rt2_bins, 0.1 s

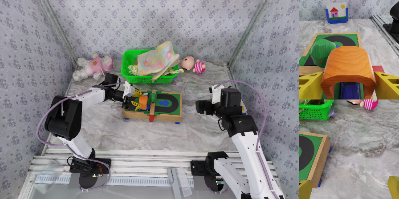R 253 -271 226, 77 9 -64, 13 -99 1, 84. L 297 58 160, -7 -96 -28, -100 8 -1, 56. Camera -171 -8 869, 56 2 -83, 3 -100 -1

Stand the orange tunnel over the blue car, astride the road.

0 128 128 129 128 127 129 25 128 128 127 128 129 128 216
